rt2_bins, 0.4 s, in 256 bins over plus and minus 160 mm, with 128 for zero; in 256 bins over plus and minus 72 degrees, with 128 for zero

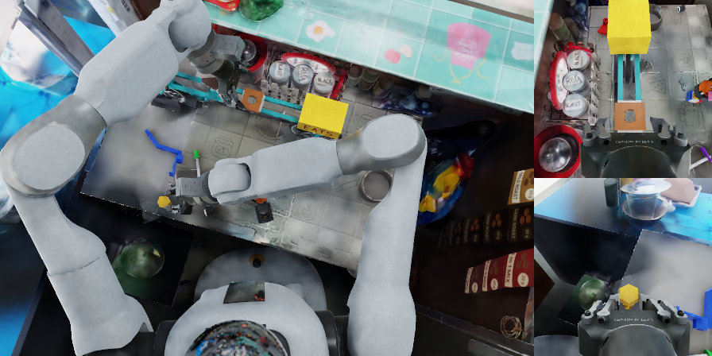R 308 221 81, 0 67 -75, 100 0 0, 30. L 540 -22 218, -13 -37 -92, -94 34 -1, 67. Camera 160 -41 1182, 17 -1 -98, -6 -100 0

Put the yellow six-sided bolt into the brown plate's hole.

0 130 96 152 128 128 124 214 128 128 128 128 128 128 84
